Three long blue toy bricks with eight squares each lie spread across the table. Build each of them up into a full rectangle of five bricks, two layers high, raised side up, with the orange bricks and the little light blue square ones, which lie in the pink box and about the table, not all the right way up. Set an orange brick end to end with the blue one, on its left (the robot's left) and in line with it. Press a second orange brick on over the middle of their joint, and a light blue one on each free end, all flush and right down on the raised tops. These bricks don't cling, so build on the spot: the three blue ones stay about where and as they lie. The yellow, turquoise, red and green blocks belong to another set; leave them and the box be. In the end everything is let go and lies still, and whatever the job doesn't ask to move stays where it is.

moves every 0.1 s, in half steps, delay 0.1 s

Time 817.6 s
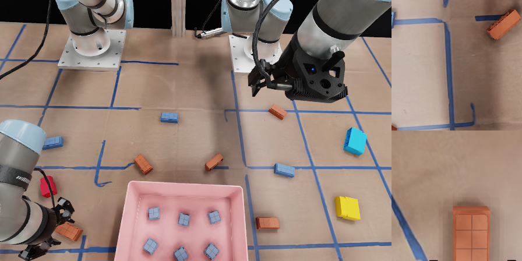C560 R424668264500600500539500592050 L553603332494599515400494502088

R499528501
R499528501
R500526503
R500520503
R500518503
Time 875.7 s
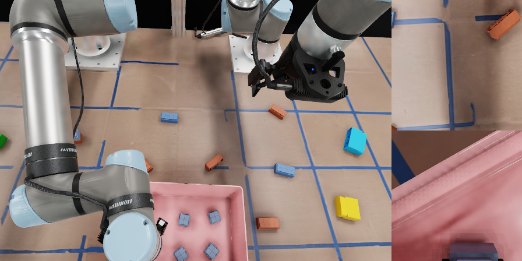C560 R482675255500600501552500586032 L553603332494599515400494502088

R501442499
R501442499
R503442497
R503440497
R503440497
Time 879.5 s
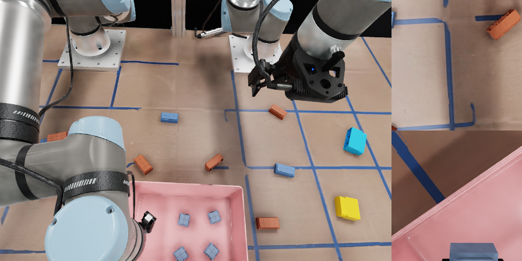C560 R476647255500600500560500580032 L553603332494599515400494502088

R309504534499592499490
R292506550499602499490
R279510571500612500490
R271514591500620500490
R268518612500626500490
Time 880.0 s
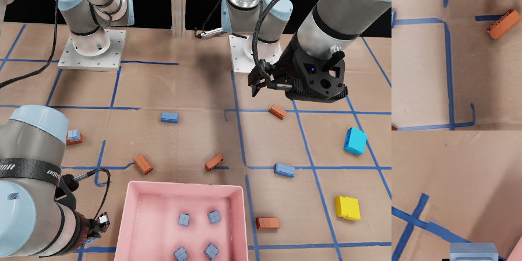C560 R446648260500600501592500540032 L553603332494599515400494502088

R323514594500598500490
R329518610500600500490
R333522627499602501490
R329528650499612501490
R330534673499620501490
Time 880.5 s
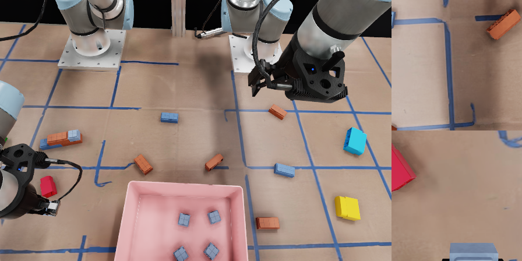C560 R416651276500600501599500485032 L553603332494599515400494502088

R339538686499622501490
R355540695499620501490
R375542694500616500490
R396540689500608500490
R417540678499600499490
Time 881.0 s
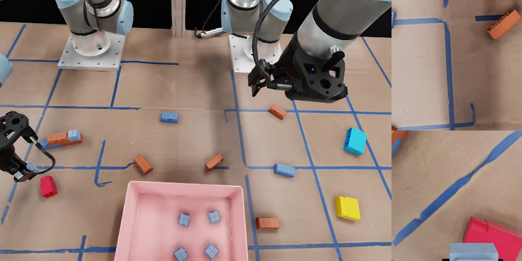C560 R393657303500600501571500430032 L553603332494599515400494502088

R437536661499588499490
R451532639497576500490
R467526612499560501490
R478518582499544501490
R486510552500528500490
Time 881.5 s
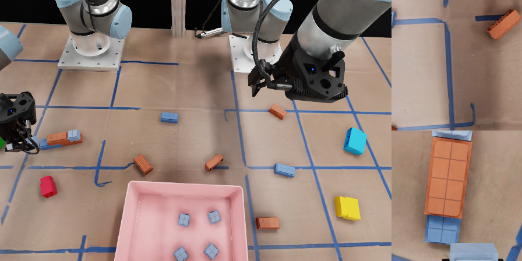C560 R384662325500600500537500407032 L553603332494599515400494502088

R492504530500516500490
R495502514500508500490
R497500506
hold
hold
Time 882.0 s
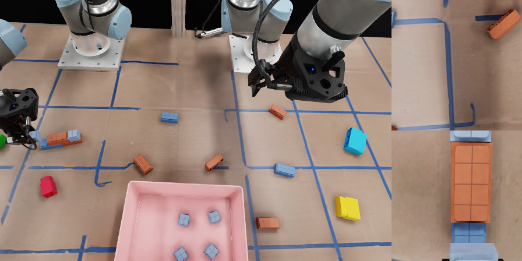C560 R382664331500600500526500403032 L553603332494599515400494502088

hold
R504504501
R510508504
R516512506
R514512505
R512516505
R509518502
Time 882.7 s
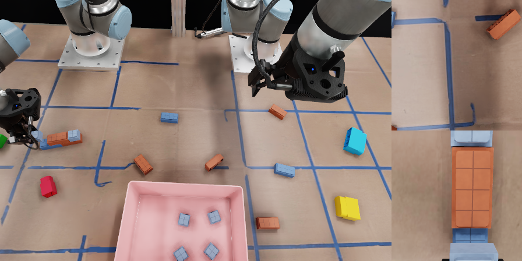C560 R383665332500600500525500403032 L553603332494599515400494502088

R506522503
R506522503
R504518501
R504516501
R506514503
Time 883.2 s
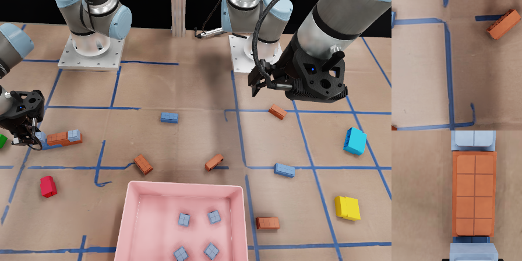C560 R384667332500600500525500403032 L553603332494599515400494502088

R506514503
R507514501
R506512503
R504512501
R503512500
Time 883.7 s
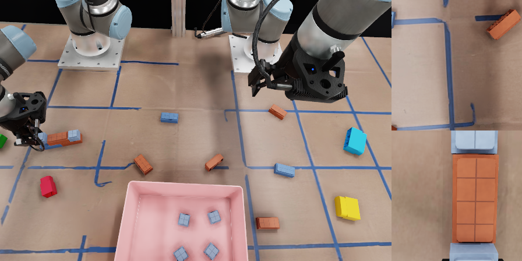C560 R385669333500600500525500403032 L553603332494599515400494502088

R503512500
R503512500
R503512500
R503512500
R501512499
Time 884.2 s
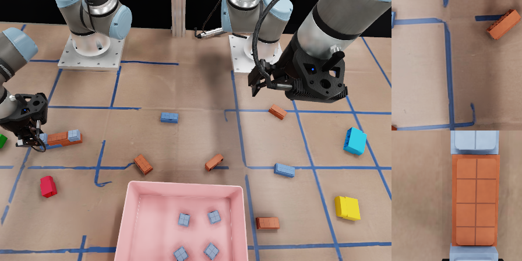C560 R385670332500600500525500403032 L553603332494599515400494502088

R500512500
R500510500
R501510501
R500510500
R501510499
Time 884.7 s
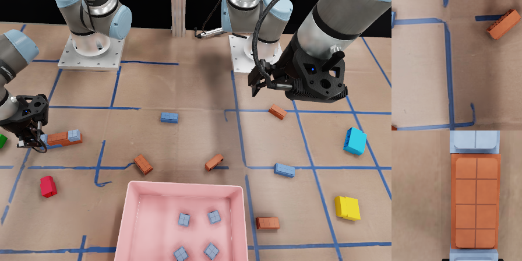C560 R385671332500600500525500403032 L553603332494599515400494502088

R501508499
R501506499
R501506499
R500504500
hold
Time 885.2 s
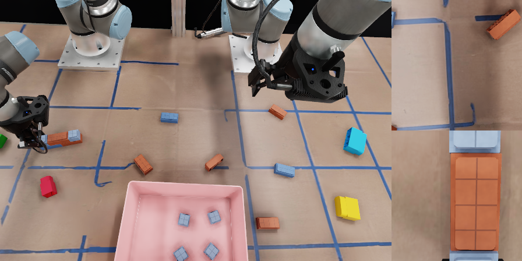C560 R385672332500600500525500403032 L553603332494599515400494502088

hold
hold
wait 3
R500498500500500500518
R500498500500500500518
R500498500500500500518
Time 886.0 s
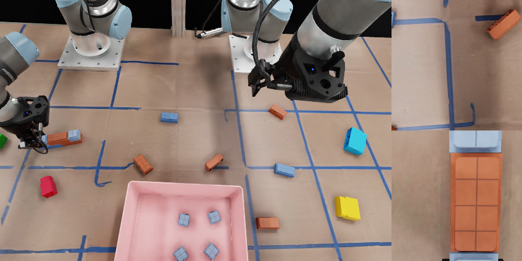C560 R385673332500600500526500403032 L553603332494599515400494502088

R500498500500500500518
R500486500500500500512
R500474500
R500464500
R500458500
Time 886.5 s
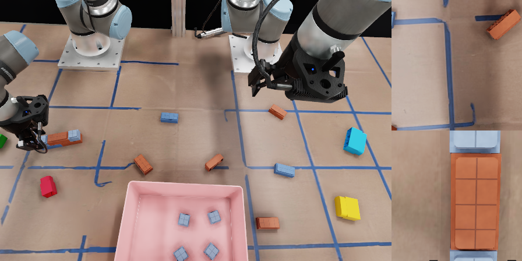C560 R385671332500600500526500403050 L553603332494599515400494502088

R500454500
R500452500
R500464500
R500474500
R500486500
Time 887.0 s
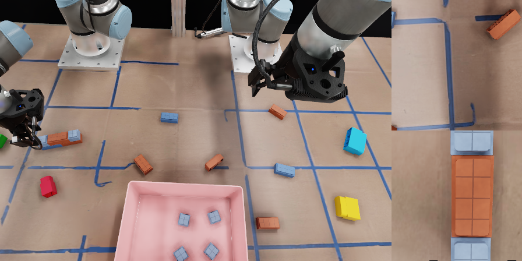C560 R385665332500600500526500403050 L553603332494599515400494502088

R500494500
hold
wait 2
R503484497
R508444497
R518394498
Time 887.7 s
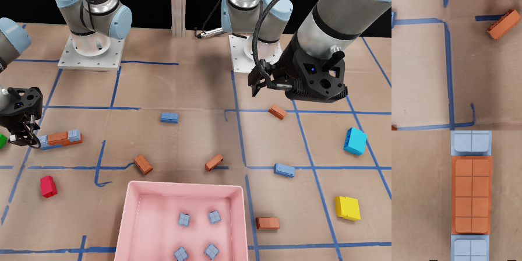C560 R385663332500600500526500403050 L553603332494599515400494502088

R528348501
R535328509
R533344514
R525388514
R516430512
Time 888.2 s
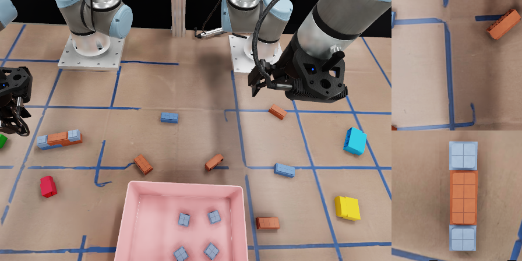C560 R389643332500600500526500403050 L553603332494599515400494502088

R510464506
R504482504
R501492501
hold
hold
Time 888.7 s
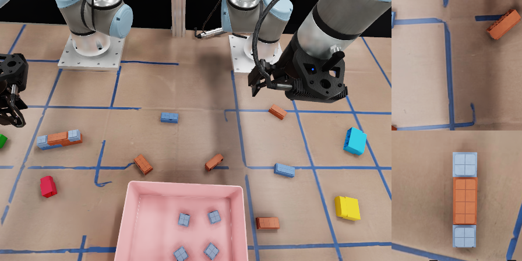C560 R390636334500600500526500403050 L553603332494599515400494502088

hold
hold
hold
hold
hold
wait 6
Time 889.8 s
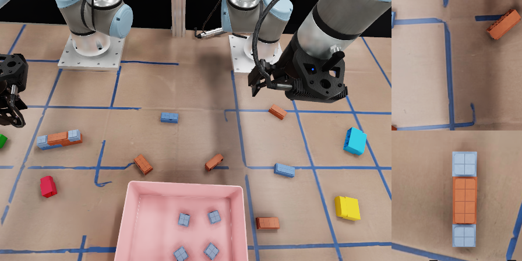C560 R390636334500600500526500403050 L553603332494599515400494502088

L500502497
L502506491499506501500
L505512480499514501500
L508522464497524503500
L511530448495532503500
L516540434493542505500
L520550421493550505500
L522558410492558506500
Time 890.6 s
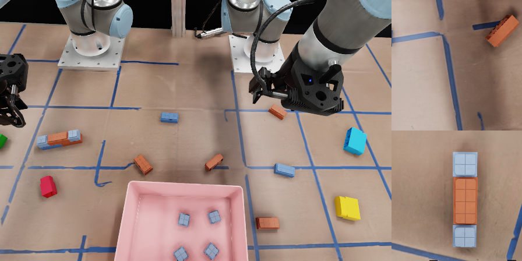C560 R390637334500600500526500403050 L553606327494599514401492512088

L524568401490566505500
L528576394489572506500
L530584388489578506500
L533592385489582506500
L536600382489586506500
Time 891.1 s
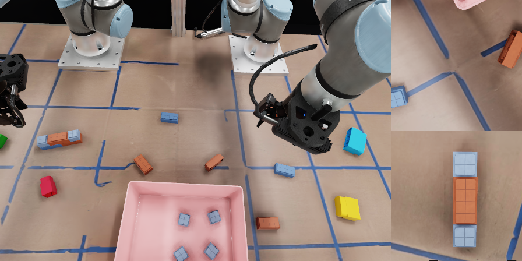C560 R390636334500600500526500403050 L557617311495599511413491548088

L539606382489588503500
L540610383489590503500
L540614386489590503500
L539616390490588502500
L539616396490586502500
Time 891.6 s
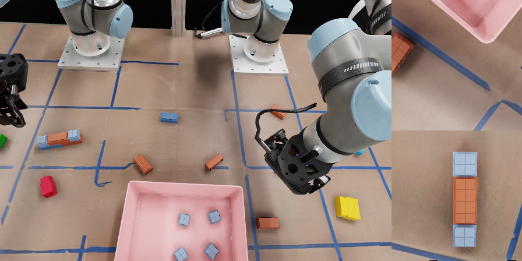C560 R390636334500600500526500403050 L563633294497600507443493582088

L538614403492584500500
L537612410492580500500
L536608417493576499500
L534602426493570499500
L532594434493564499500
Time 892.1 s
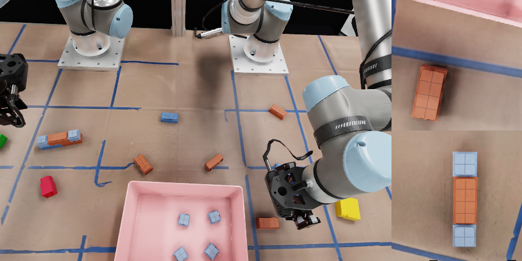C560 R390636334500600500526500403050 L568649280498600503483496598088

L528584445494556497500
L524572455496548499500
L521558465496538499500
L515542474499528499500
L510528482499518499500
